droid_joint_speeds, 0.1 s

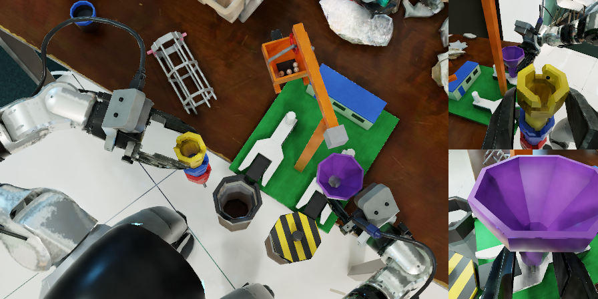R joints -46 -30 14 66 21 -26 84, 323 -86 70, 20 94 -28, 98 -21 -2, 28. L joints 30 65 27 -42 -64 8 -46, 185 97 236, 41 -90 -17, -91 -42 3, 40. Camera 82 -61 987, 18 16 -97, 66 -75 0

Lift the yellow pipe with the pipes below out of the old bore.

[0.00, 0.00, 0.00, 0.00, 0.00, 0.00, 0.00, 1.00, 0.01, -0.01, 0.00, 0.00, 0.02, 0.00, 0.01, 1.00]
